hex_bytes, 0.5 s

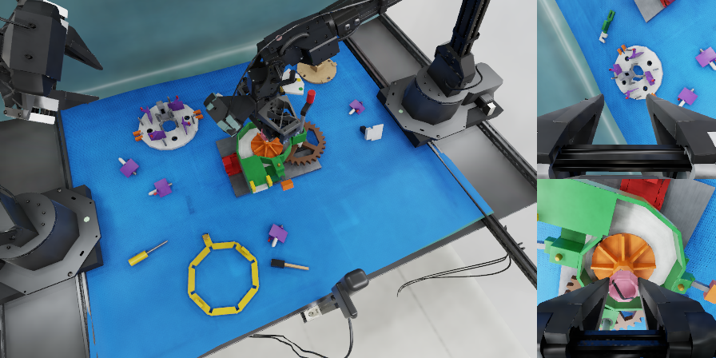R 7 545 397, -2 100 0, -61 -1 79, 26. L -261 348 345, 42 81 41, -16 51 -85, 40. Camera 646, 2 89 46, 100 -2 0

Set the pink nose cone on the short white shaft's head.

7FE800848800800800FFF8008008008008008005F2
